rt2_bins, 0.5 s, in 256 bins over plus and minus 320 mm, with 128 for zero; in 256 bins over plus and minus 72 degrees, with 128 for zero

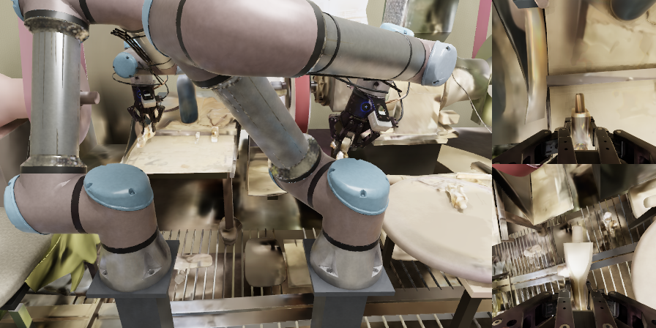R 259 -270 152, 7 25 -97, -24 -94 -26, 23. L 650 351 59, 0 0 -100, -8 -100 0, 28. Camera -564 -15 565, 88 0 -48, 0 -100 -1

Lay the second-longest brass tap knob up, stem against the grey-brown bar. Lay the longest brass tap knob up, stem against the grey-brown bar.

0 142 154 138 136 126 127 255 128 128 126 128 128 128 255
